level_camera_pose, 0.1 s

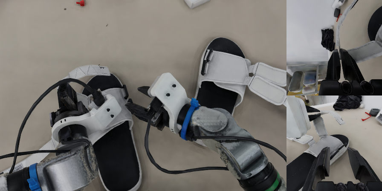R -13 573 279, -80 35 50, 54 2 84, 36. L -144 549 294, -25 22 94, 27 95 -15, 3. Camera 661, 0 89 45, 100 0 0
R497643320420535550554502584036 L464637323475522594527595485003

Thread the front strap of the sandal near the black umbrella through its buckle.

R497643320420534550554502584035 L463636324473520594528595487000
